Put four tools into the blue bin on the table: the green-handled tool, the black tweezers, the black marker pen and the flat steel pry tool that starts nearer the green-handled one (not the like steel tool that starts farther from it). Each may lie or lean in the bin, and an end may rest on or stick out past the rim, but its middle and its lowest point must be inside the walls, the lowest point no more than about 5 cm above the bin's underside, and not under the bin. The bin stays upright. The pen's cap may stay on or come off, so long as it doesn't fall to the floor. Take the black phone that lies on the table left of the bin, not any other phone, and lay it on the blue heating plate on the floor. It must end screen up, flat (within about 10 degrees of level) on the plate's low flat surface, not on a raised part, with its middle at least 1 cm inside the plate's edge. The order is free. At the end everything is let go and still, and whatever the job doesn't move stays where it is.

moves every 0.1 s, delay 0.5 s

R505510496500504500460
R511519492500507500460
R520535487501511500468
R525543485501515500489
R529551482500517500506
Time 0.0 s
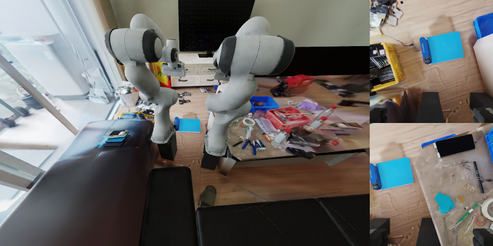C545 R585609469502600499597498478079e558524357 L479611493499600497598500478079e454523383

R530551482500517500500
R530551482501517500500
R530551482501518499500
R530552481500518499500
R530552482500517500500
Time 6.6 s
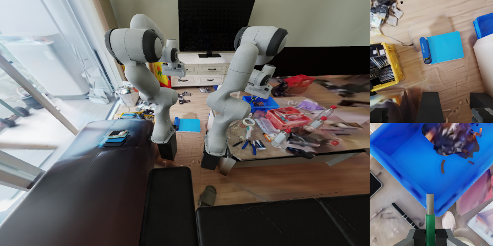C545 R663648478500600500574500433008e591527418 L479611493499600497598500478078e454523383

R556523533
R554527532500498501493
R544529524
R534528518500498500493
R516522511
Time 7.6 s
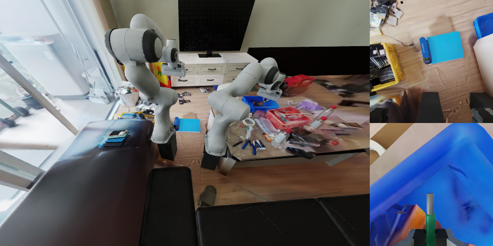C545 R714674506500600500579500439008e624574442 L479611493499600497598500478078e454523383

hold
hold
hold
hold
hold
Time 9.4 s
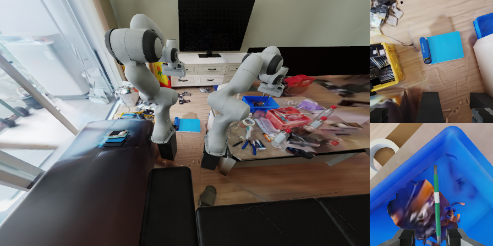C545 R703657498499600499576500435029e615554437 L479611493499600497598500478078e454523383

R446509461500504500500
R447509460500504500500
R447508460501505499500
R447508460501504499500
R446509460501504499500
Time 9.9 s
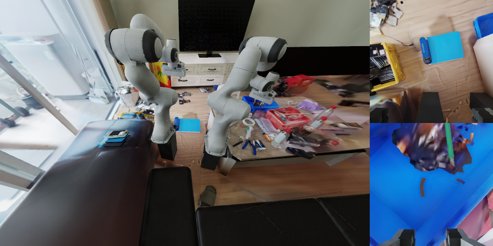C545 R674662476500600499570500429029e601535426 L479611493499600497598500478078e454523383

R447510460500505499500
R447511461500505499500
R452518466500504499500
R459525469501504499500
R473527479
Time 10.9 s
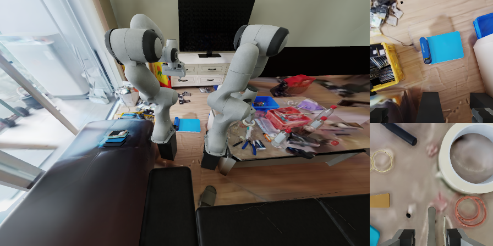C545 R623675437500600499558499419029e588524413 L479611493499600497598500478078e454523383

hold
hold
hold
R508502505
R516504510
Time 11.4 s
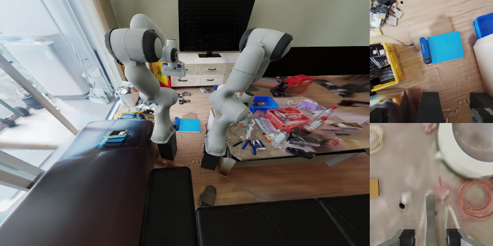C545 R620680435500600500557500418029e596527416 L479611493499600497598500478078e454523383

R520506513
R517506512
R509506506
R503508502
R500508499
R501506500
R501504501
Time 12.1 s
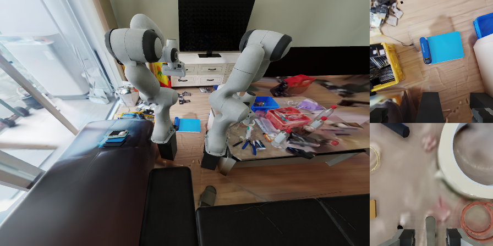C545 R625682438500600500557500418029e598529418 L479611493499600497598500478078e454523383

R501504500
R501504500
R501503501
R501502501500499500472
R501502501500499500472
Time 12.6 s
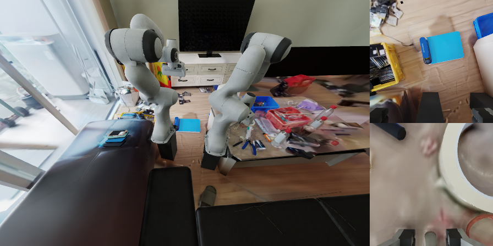C545 R627685439500600500557500418029e601532421 L479611493499600497598500478078e454523383

R499502503500500501488
R498500503500500501490
R499500503500500501490
R499500503500500501490
R499500502
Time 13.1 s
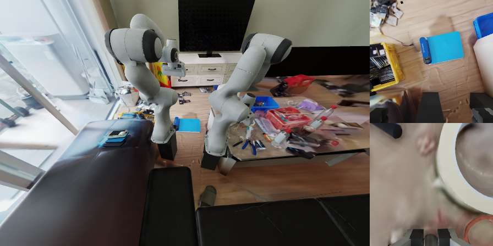C545 R627685439500600500557500418012e603533421 L479611493499600497598500478078e454523383

R499500502
R499500502
R499500502
hold
hold
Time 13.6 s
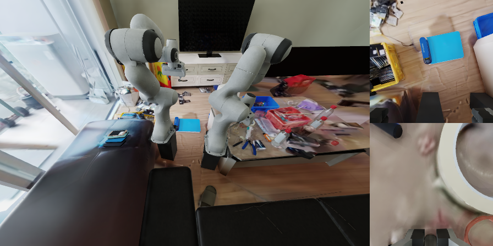C545 R627685439500600500557500418011e602533421 L479611493499600497598500478078e454523383

R500500500
hold
hold
R501500498
R501500498
R502490499
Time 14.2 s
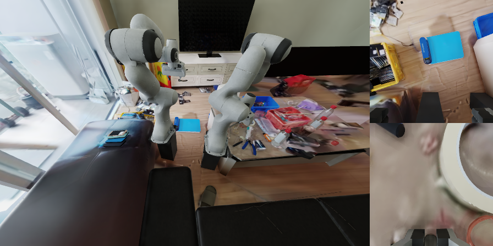C545 R626685439499600500557500418011e602532421 L479611493499600497598500478078e454523383

R503479500
R505462504
R507453507
R517454516500497501490
R527458521499496501490
R535468524499497501490
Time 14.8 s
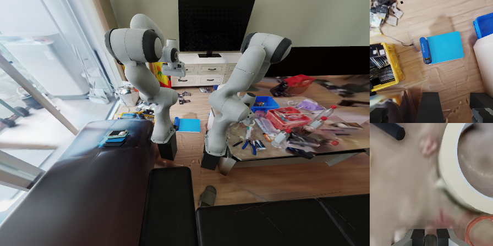C545 R627683439500600500557500418011e600531419 L479611493499600497598500478078e454523383

R533478526499496501490
R523489521499497500490
R516492515499498500490
R506496505
R502498501
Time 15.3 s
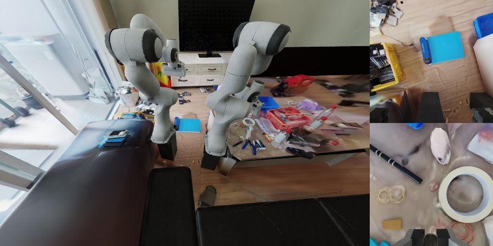C545 R637662447500600500560501420011e583520406 L479611493499600497598500478078e454523383

hold
hold
hold
R510498507
R520496516500498500490
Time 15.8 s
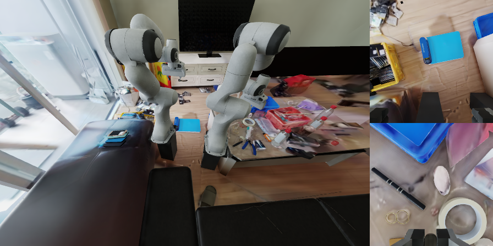C545 R646656456500600500563500423011e584521408 L479611493499600497598500478078e454523383

R536494529500496501490
R545494537500495501490
R551492541500495501490
R551492542500495501490
R551491542500495501490
R552492542500495501490
R552492543500495501490
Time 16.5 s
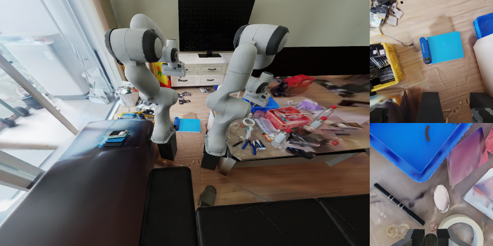C545 R656654464500600500566500425011e587524413 L479611493499600497598500478078e454523383

R552491543500495501490
R551502542500495501490
R549514540500495501490
R536540530500497501490
R524555521500498501490
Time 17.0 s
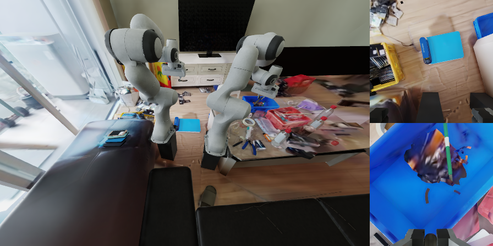C545 R683650486500600500573500432011e600536429 L479611493499600497598500478078e454523383

R513553512
R511542510
R505524506
R502517503
R500508502501499500518
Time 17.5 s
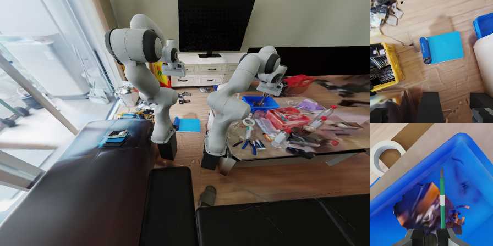C545 R705660504499600499578500438011e615559441 L479611493499600497598500478078e454523383

R501502502501500500518
R500500501500500500517
hold
hold
hold
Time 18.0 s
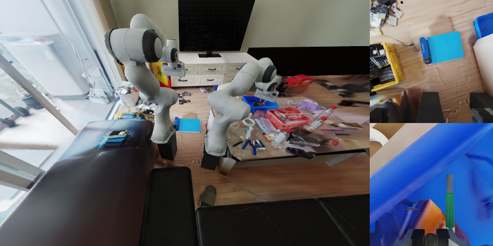C545 R708677507499600499579500439011e620574445 L479611493499600497598500478078e454523383

hold
hold
hold
hold
hold
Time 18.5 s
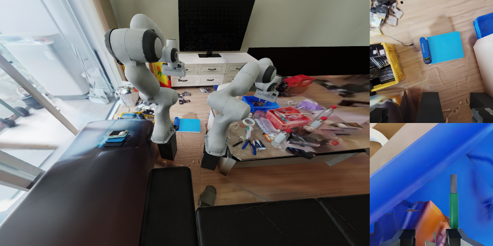C545 R708678507499600499579500439028e621574445 L479611493499600497598500478078e454523383

hold
R493492495500498500500
R486485490501496500500
R470477479502492500500
R460475471502489500500
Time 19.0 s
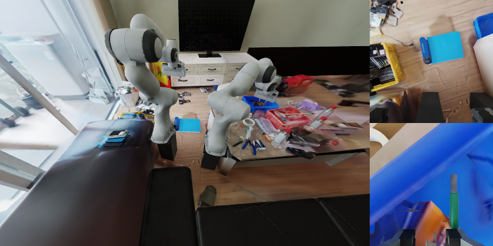C545 R708678507499600499579500439028e620573445 L479611493499600497598500478078e454523383

R451480465502487499500
R450483464502486499500
R449486463503485499500
R449485463503485499500
R449484463503486499500
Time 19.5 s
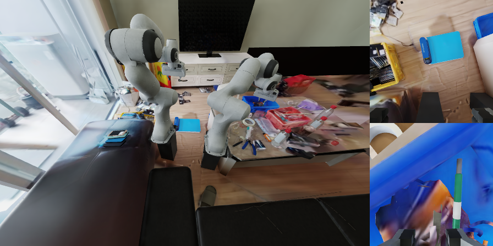C545 R701671502499600500584501446028e616562442 L479611493499600497598500478078e454523383

R449485463502486499500
R450486463503485499500
R449488463503485499500
R453506466503487499500
R456524469502488499500
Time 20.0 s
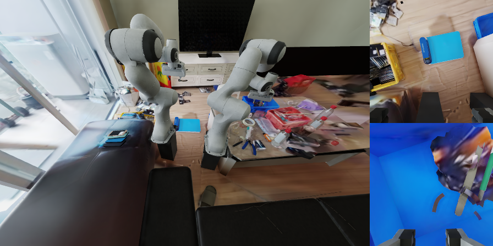C545 R676663483499600504596502471028e603537428 L479611493499600497598500478078e454523383

R471543480501492499500
R484548488501496499500
R494539496
R496527496501498500500
R498508499
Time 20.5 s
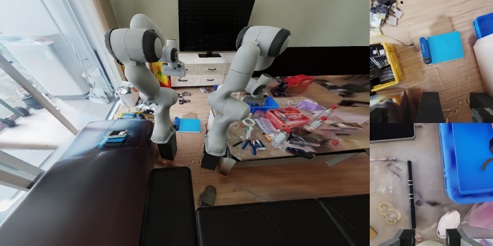C545 R650660465499600507600501497028e591525414 L479611493499600497598500478078e454523383

hold
hold
hold
hold
hold
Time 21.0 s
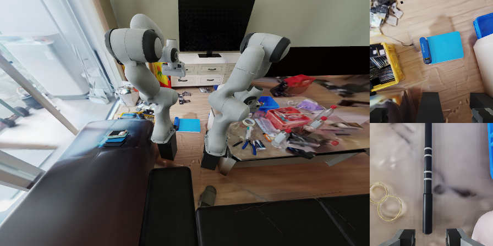C545 R643679460499600507600501504028e601532422 L479611493499600497598500478078e454523383

hold
hold
hold
R498506504
R497512508
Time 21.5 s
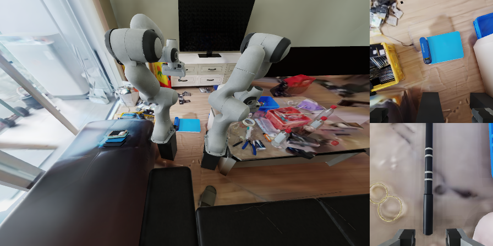C545 R643679460499600508600501504028e601533422 L479611493499600497598500478078e454523383

R498515507
R501512504
R501507501
R501505501
R501504501500501500472
R501503501500501500472
R500501501500500500489
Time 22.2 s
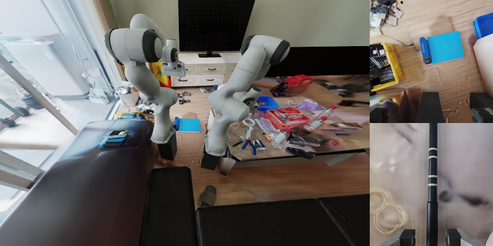C545 R642683462499600508600501504028e604535424 L479611493499600497598500478078e454523383

R500501501500500500489
R500501500500500500489
hold
hold
hold
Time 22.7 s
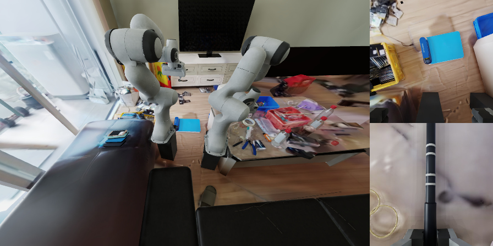C545 R642685462499600508600501504012e604535424 L479611493499600497598500478078e454523383

hold
R500489500
R500477500
R502456501500501500490
R504445503500502500490
R520450512499510501490
R534461519498517501490
R549481527497520501490
R551493531497523501490
R553501533498524501490
R554501533498523500490
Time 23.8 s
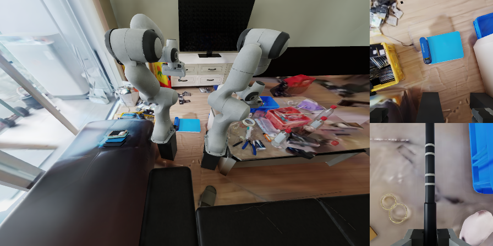C545 R645667464500600509600500499012e594528418 L479611493499600497598500478078e454523383

R548512529498520501490
R543525526498517501490
R529534519499511501490
R520531512500505500490
R507519505
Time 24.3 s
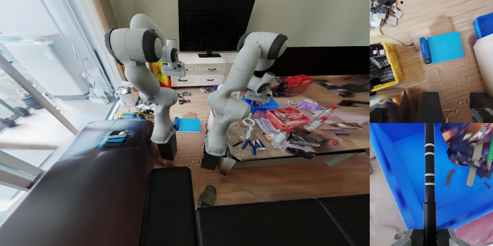C545 R670660478502600506591501459012e598532424 L479611493499600497598500478078e454523383

R503514502
R500506502500500500517
R501500502500500500517
R501496501500500500517
R500497500
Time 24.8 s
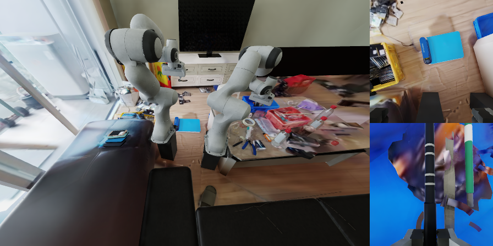C545 R686674488502600503580500440012e609548437 L479611493499600497598500478078e454523383

R500497500
R499497500
R499498500
hold
hold
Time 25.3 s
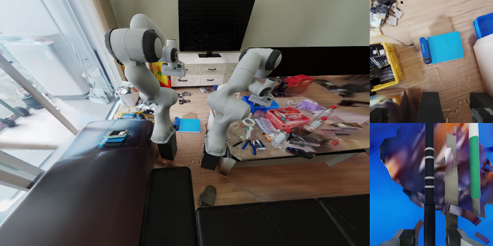C545 R687677488502600503580500439029e611551438 L479611493499600497598500478078e454523383

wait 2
R499488497
R497476495499501501500
R493457490498502502500
R490447488498502503500
R481451475496503504500
R473461462495504506500
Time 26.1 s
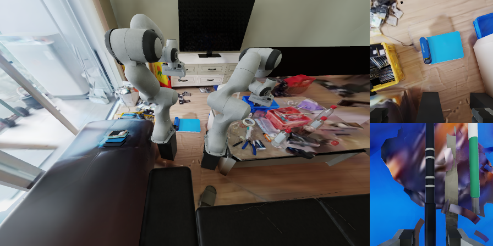C545 R687676488502600503580500439029e610549437 L479611493499600497598500478078e454523383

R466484452494504506500
R463499449494505506500
R462509448493505506500
R463507449494505507500
R464505449495505507500
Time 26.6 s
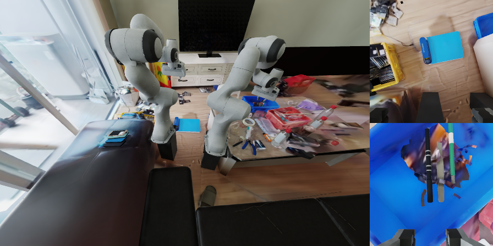C545 R681654480497600499577502436029e601536428 L479611493499600497598500478078e454523383

R464505448495505506500
R464507448494505506500
R463506449494505507500
R464506449494505507500
R464506449494505506500
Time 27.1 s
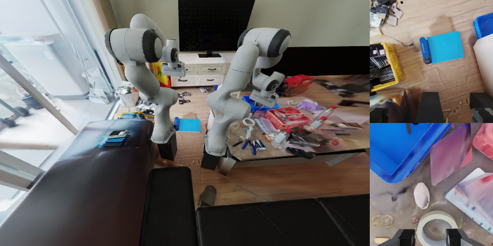C545 R662654453483598488569503428029e592525414 L479611493499600497598500478078e454523383

R464506449494505506500
R465506449494504506500
R465506448494505506500
R465506448494505506500
R467505451495504506500
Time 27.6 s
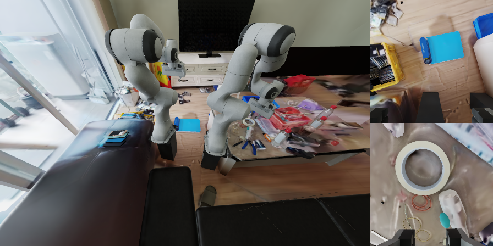C545 R643658425469593480561503421029e587521402 L479611493499600497598500478078e454523383

R470505455495504505500
R478504467497503504500
R485503476498502503500
R495500490
R499500496
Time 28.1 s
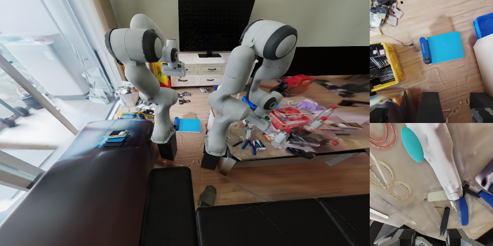C545 R623661397456586473553501415029e582518391 L479611493499600497598500478078e454523383

hold
hold
hold
R497509498500500498500
R494518496501500497500
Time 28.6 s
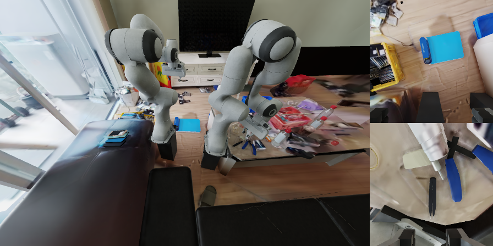C545 R615663384450582472549500413029e581518386 L479611493499600497598500478078e454523383

R488530492503500495500
R487535490503501494500
R489530491503501495500
R492522494502500497500
R498510498
R499503500
hold
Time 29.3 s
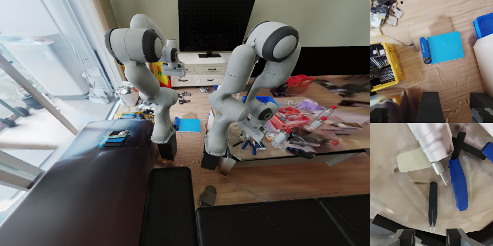C545 R612671383454585474549500413029e587520390 L479611493499600497598500478078e454523383

hold
hold
hold
R498505498
R495511497
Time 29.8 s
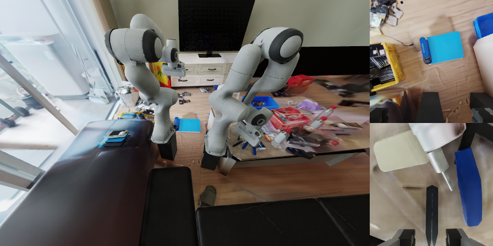C545 R609679381457587476548500412029e598524398 L479611493499600497598500478078e454523383

R494513496
R495511497
R497507498
R497506498
R498504499500500500472
R499502500500500499472
R500501500500500499486
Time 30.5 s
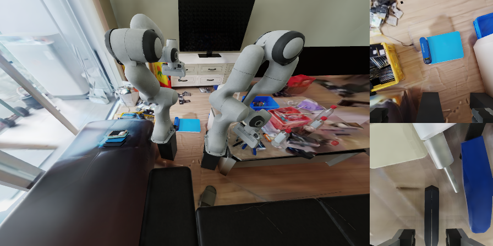C545 R607682379457587476548500412029e602526401 L479611493499600497598500478078e454523383

R500501500500500500486
R500501500500500500486
hold
hold
hold
